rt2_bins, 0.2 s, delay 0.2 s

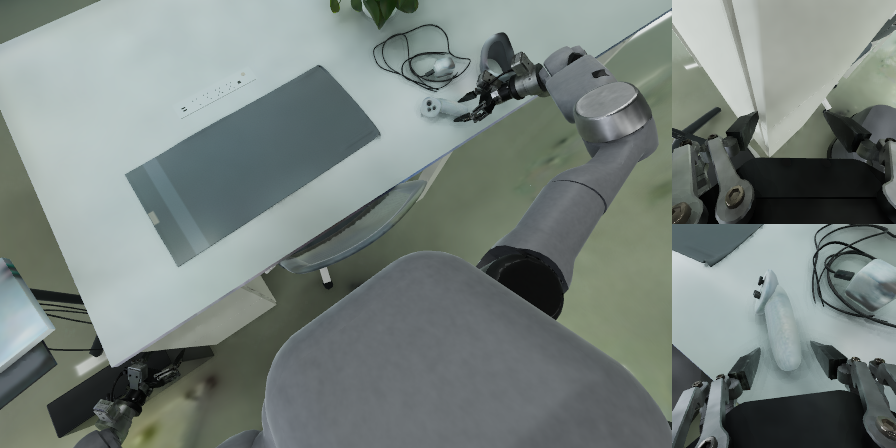R 434 -678 17, 47 39 -79, 64 -77 0, 73. L 345 457 -169, 54 -61 -58, -69 -71 11, 88. Camera 96 19 915, 26 -17 -95, -56 -83 0

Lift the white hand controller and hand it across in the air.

0 128 128 128 128 128 128 193 121 128 128 128 128 128 0
